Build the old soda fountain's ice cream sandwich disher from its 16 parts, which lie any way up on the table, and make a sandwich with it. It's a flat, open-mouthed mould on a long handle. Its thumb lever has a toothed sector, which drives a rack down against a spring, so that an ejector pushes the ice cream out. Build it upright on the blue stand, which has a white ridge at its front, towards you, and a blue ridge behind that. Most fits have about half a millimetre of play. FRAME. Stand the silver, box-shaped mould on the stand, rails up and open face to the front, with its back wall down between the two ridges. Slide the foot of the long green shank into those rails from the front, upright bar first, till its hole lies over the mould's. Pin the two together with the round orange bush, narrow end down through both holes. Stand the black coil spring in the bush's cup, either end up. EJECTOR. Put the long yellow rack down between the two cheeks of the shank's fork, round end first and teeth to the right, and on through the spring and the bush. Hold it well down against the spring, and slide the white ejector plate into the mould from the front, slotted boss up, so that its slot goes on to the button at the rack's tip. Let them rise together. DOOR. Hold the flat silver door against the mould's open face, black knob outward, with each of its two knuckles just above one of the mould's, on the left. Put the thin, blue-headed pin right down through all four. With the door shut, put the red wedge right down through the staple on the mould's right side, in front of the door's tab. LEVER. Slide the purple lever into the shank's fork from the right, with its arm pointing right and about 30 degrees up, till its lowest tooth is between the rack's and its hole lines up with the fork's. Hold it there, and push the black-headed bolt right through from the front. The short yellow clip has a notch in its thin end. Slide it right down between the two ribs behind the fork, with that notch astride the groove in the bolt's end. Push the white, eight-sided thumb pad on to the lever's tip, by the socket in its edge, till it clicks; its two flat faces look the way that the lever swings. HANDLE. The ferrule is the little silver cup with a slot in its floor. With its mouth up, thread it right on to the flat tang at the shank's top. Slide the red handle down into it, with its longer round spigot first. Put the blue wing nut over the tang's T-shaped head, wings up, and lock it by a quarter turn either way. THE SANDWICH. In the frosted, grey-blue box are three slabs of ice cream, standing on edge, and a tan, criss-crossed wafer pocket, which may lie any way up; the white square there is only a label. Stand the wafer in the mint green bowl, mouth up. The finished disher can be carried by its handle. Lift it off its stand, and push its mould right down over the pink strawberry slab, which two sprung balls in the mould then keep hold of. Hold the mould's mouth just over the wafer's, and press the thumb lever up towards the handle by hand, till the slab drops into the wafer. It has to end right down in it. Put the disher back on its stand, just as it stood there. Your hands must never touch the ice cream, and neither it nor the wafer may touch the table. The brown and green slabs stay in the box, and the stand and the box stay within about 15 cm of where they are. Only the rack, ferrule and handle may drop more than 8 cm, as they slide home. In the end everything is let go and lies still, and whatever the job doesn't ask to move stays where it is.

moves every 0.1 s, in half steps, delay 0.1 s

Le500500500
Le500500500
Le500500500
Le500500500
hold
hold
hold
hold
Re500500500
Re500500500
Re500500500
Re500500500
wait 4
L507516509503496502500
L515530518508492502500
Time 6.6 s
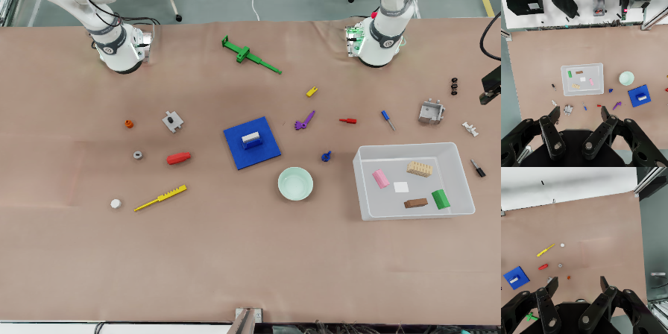C569 R329628335495600499401495513086e351588450 L617632333501600500400501501086e617588449

L533568538515482506500
L548598556522472510500
L560624575527462513500
L563638586529458517500
L562642592528454519500
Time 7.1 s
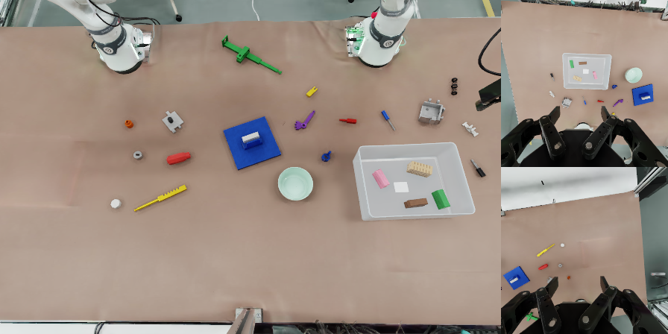C569 R329628335495600499401495513086e351588450 L627650341496599515401499485086e619588449

L561642594527454521500
L558640595526452520500
L556638593526450520500
L555638588525450521500
L554640583526450522500
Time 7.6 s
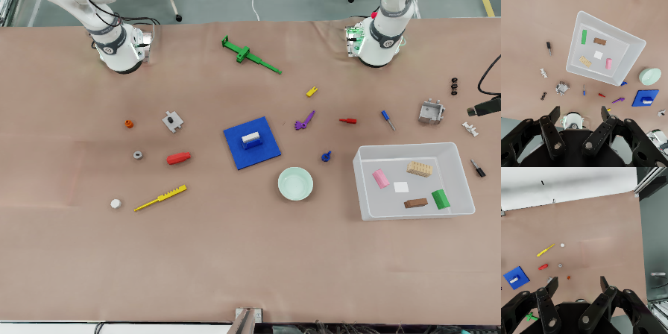C569 R329628335495600499401495513086e351588450 L641678359479593531410494457086e624589448

L556644579526448522500
L558646576526448522500
L558644571526448522500
L557642568526448522500
L556634563525450521500
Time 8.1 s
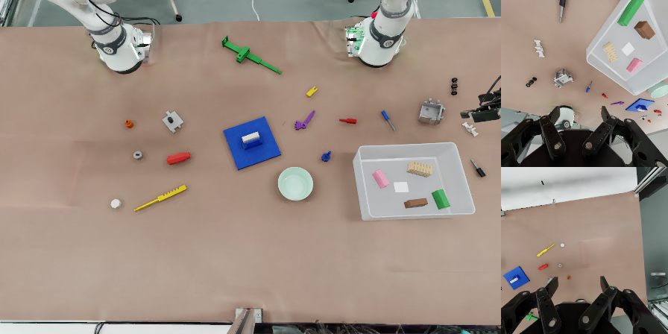C569 R329628335495600499401495513086e351588450 L654705376456582537429493430086e631592440

L553628559525452521500
L548616552521458519500
L545608545518462520500
L541590533513468517500
L538574522510472515500
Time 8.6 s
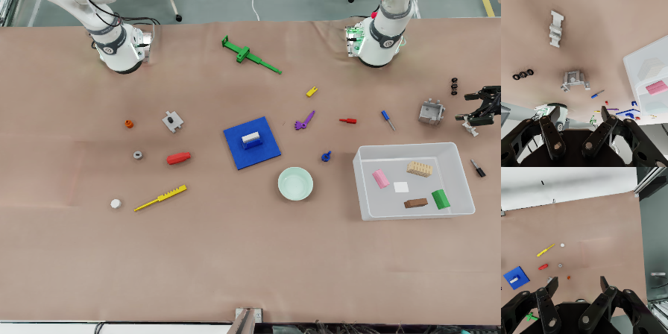C569 R329628335495600499401495513086e351588450 L663728389437570534451499413086e641601428

L532554509506480510500
L525538501504484509500
L519524495500488507500
L514516492499490506500
L511508493499494506500
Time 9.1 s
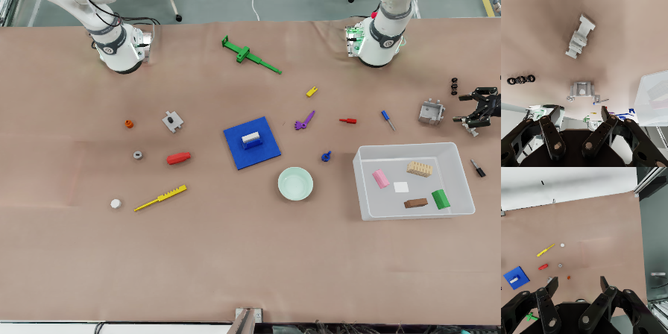C569 R329628335495600499401495513086e351588450 L668737393431566531460502408086e647607423

L510504492499494506500
L506500490497496505500
L504498489497496505500
L503496488497498505500
L503496488497498505500
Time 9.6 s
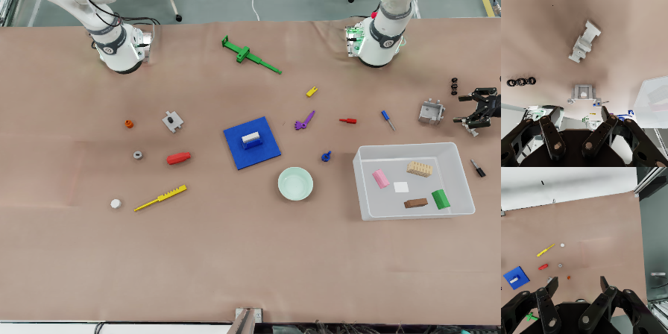C569 R329628335495600499401495513086e351588450 L669739393431565531461503408086e648609422

L502496489497498505500
L502496489497498505500
L502494489497498505500
L502494489497498505500
L502494489497498505500
L502494489497498505500
L501494491497498505500
L502496492497498505500
L503498495
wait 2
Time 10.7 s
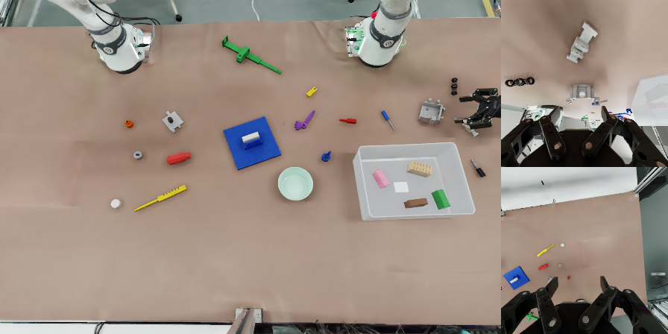C569 R329628335495600499401495513086e351588450 L669738392430565530462501407086e649609422

hold
hold
hold
hold
hold
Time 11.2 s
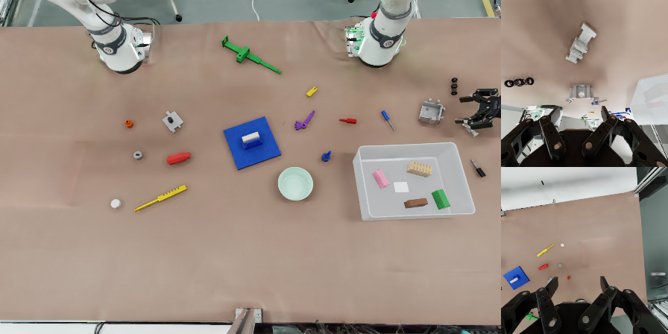C569 R329628335495600499401495513086e351588450 L669738392429564529463500407086e649610421

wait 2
L494504503
L487508506
L474516513
L462524517
L457530519
L457534519
L464534514
L471530511
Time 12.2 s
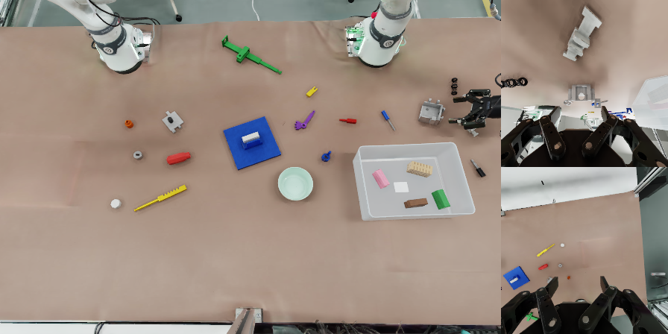C569 R329628335495600499401495513086e351588450 L664742394427562529463500407086e649610421

L479524508
L483520506
L485514505
L486512504
L486510504
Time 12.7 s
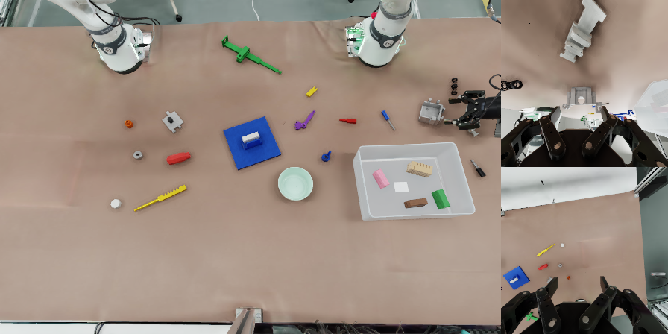C569 R329628335495600499401495513086e351588450 L663744394427562529463500407086e649611420

L486510504
L486510504
L486510504
L486506504
L489500503
L495496501
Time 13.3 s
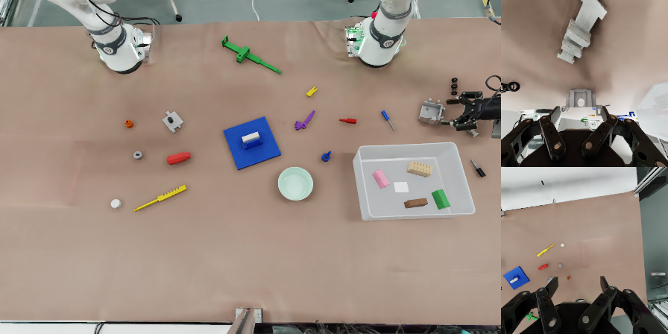C569 R329628335495600499401495513086e351588450 L662746395429563530462501407086e648611420

L499492502
L502490501
L502490501
L502490501
L502490501
L502490501
L502492501
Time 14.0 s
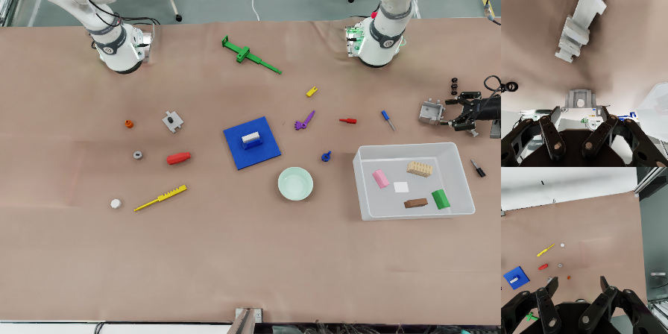C569 R329628335495600499401495513086e351588450 L661746395429564529462500407086e648610420

L502494501
L502498501
L502500504
hold
hold
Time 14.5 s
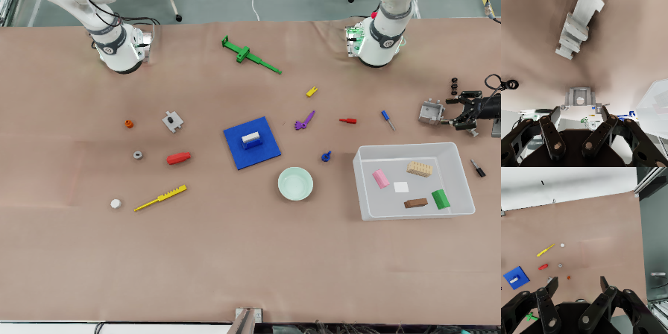C569 R329628335495600499401495513086e351588450 L661745395429564529462500407086e647609421

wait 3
L500508500
L499514502
L496522502
L494530503
L489538503
L487544502
L488544500
